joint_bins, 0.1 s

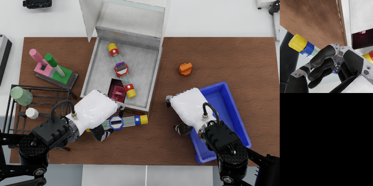R joints 17 -20 43 115 -118 33 -42, 330 -56 110, -8 57 -82, 94 33 13, 49, tips -57 105 188, -62 176 204, -63 120 151, -83 124 141, -103 129 132. L joints -69 44 19 -117 88 16 28, 302 92 144, -24 -49 -84, 86 -50 5, 35, tips 36 110 188, 38 181 198, 43 127 147, 64 131 139, 85 135 132. Camera 159 4 976, 26 3 -96, 2 -100 -3

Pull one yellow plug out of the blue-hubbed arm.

126 132 125 130 129 130 125 125 128 128 128 128 128 128 128 128 128 128 128 128 128 128 128 136 123 133 129 138 135 134 0 128 128 128 128 128 128 128 128 128 128 128 128 128 128 128
